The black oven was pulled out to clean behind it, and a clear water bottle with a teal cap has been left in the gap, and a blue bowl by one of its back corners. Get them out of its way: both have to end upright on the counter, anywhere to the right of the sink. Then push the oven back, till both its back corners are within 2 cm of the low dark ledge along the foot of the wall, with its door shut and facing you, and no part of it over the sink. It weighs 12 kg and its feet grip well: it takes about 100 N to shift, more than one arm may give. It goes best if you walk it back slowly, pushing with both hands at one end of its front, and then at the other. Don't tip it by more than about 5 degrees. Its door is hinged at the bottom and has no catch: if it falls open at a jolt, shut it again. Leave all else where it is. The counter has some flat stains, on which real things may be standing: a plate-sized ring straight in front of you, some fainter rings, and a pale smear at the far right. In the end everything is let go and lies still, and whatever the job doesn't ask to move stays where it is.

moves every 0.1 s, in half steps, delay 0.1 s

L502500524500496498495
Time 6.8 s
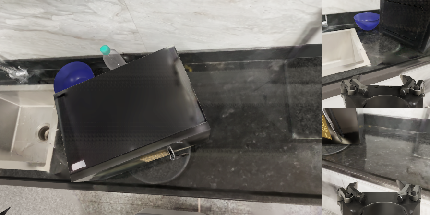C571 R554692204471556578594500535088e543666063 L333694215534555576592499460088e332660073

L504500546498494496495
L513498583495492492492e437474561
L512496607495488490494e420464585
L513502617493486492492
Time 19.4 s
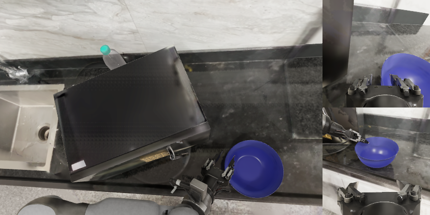C571 R554692204471556578594500535088e543666063 L520705264549559564587473458041e394641223

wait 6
L494478500
L488458499
L484414499
L482382497
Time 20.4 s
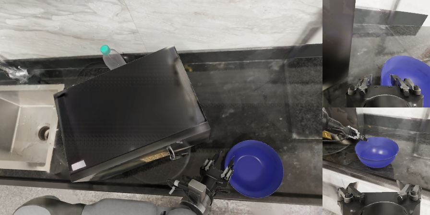C571 R554692204471556578594500535088e543666063 L517698264549560564587474458041e392637223

L488356497502500500500e477446494
L490352495e485442491
L493350492502500502500
L490348499506498506500
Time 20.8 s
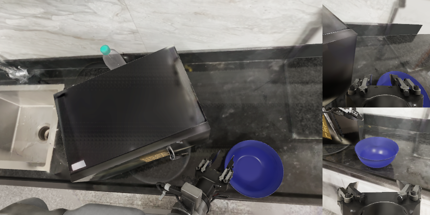C571 R554692204471556578594500535088e543666063 L515671262547560564587476458041e389625221

L477354510509496511500
L463362517511494517500
L431390542512492519500
L410418557509490517500e457434469
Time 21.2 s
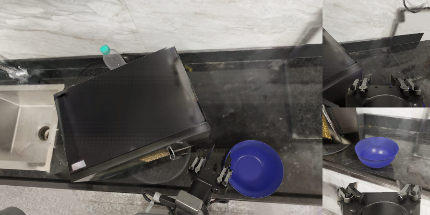C571 R554692204471556578594500535088e543666063 L507646265539561569591490459041e387611216

L388452575505488514500e434456475
L382468580505488510500
L380488582500490506508
L382494582500490504508
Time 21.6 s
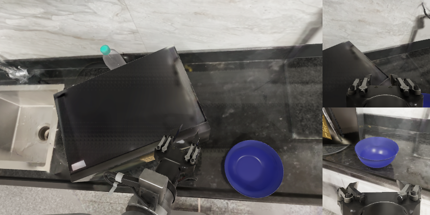C571 R554692204471556578594500535088e543666063 L485639280529561573594498465043e375605212

L382498584500490502509e426502482
L382504586498490502505e432502479
L381504590500490502507
L383506590500490500505
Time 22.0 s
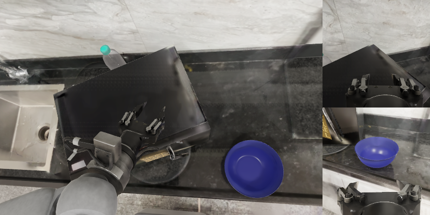C571 R554692204471556578594500535088e543666063 L463639297524562575595500470053e362607209

L385514589498490500506
L387516591498490500500e463502483
L389518595498490498506e473494482
L385516597500490500505
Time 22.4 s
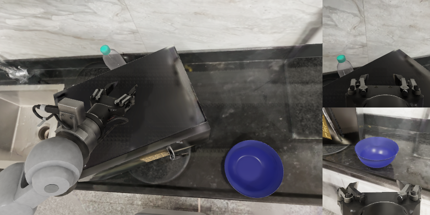C571 R554692204471556578594500535088e543666063 L442643314521562575597499474059e354610207

L388518601500490500506
L396528601498490500500
L415536591498492500500e519494507
L434538581498492500500e529486508
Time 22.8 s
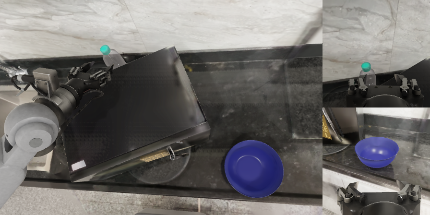C571 R554692204471556578594500535088e543666063 L424647334518562576598498479065e353611208

L456528558500494502500
L475520540
L491516519e514492503
L496508506e510486499
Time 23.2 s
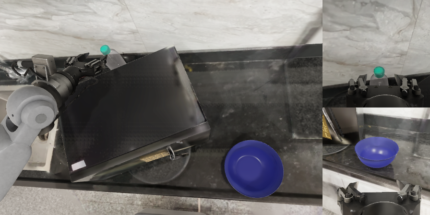C571 R554692204471556578594500535088e543666063 L419652342516563576598499481065e357610209

L494498502
L496496502
hold
hold
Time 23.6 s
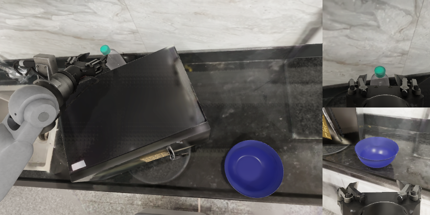C571 R554692204471556578594500535088e543666063 L418652342515562577598499481065e359610210

hold
L503516518
L507534536
L505544542
L501542540e544504519
L501532536e543498513
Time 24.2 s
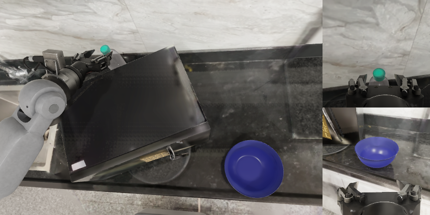C571 R554692204471556578594500535088e543666063 L421659349517562576598498480065e364612213

L494526531
L495514518500498500460
L494510506500498500460
L498502502500500500460
